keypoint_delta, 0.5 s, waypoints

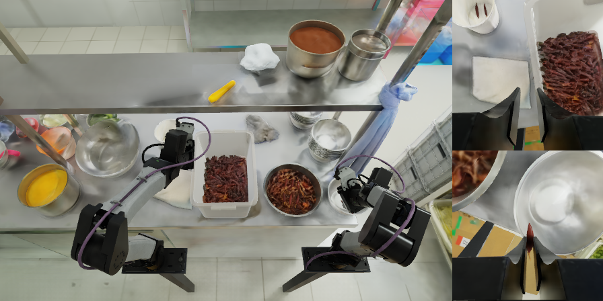R 439 973 373, -13 89 43, 89 -9 45, 9. L -154 837 502, 12 67 73, 99 0 -16, 23. Camera 1087, -1 84 54, 100 2 0

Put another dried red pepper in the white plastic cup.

R532497513495490517482486520 L575485479503502497494502499
